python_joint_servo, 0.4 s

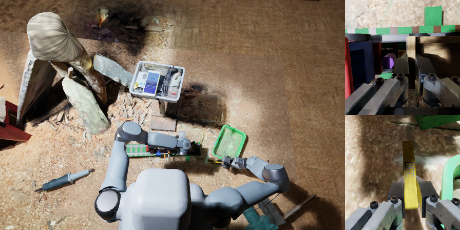R joints -14 29 -90 59 46 40 -31, 299 -352 59, 14 67 -73, 98 -22 -1, 15. L joints 171 87 -89 -80 -152 -8 -57, 405 -80 122, 24 0 -97, 3 -100 0, 8. Camera 25 -30 1568, 40 1 -92, 3 -100 0
right.servo_j([-0.237, 0.511, -1.579, 1.026, 0.796, 0.693, -0.536])
right.gripper.move(0.015)
left.servo_j([2.992, 1.525, -1.545, -1.400, -2.646, -0.145, -0.995])
left.gripper.move(0.008)

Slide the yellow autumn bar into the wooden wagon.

right.servo_j([-0.170, 0.589, -1.535, 0.868, 0.861, 0.735, -0.778])
right.gripper.move(0.000)
left.gripper.move(0.000)
